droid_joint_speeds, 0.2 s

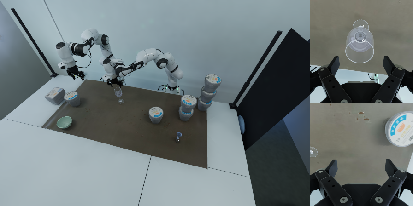R joints -3 -2 0 -91 -1 87 -2, 534 -424 357, -5 -1 -100, 3 -100 1, 88. L joints -39 28 -23 -72 3 95 -66, 407 -129 217, -17 -2 -99, 18 -98 0, 88. Camera 1379 522 1171, -66 -16 -74, -24 97 0

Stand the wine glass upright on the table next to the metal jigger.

[0.00, 0.00, 0.00, 0.00, 0.00, 0.00, 0.00, 0.00, 0.02, -0.01, 0.00, -0.18, 0.00, 0.17, 0.01, 0.00]
